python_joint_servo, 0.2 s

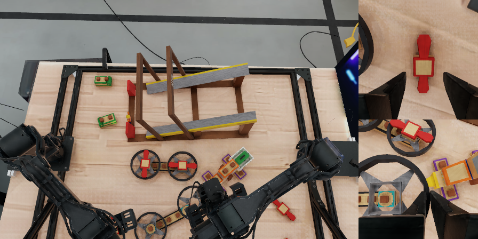R joints 33 125 105 -73 30 97, -148 -70 111, 44 22 -87, 43 -90 0, 5. L joints -47 108 71 -52 0 22, -244 232 52, 0 0 -100, -37 93 0, 45. Camera -289 24 1029, 40 0 -92, 2 -100 1
right.servo_j([0.571, 2.183, 1.824, -1.271, 0.519, 1.695])
right.gripper.move(0.005)
left.servo_j([-0.821, 1.888, 1.237, -0.909, -0.002, 0.377])
left.gripper.move(0.045)

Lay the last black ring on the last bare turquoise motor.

right.servo_j([0.576, 2.245, 1.870, -1.259, 0.521, 1.692])
right.gripper.move(0.000)
left.gripper.move(0.046)
